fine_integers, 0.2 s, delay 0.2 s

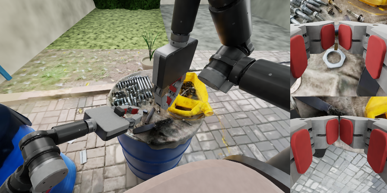R 344 -241 165, 3 1 -100, 31 -95 0, 10. L 440 -160 49, 34 -77 -54, -91 -41 1, 11. Base. Head -24 47. Camera 72 -33 572, 63 -27 -72, -41 -91 -1
34379,-24131,16491,-30979,-4884,-439,1008,44042,-15961,4923,19975,-12828,10731,1088,0,0,0,-4187,8194

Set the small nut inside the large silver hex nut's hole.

34382,-24130,16496,-30977,-4890,-448,971,44297,-15543,4431,20107,-13186,10876,1080,-1,-4,-5,-4168,8190
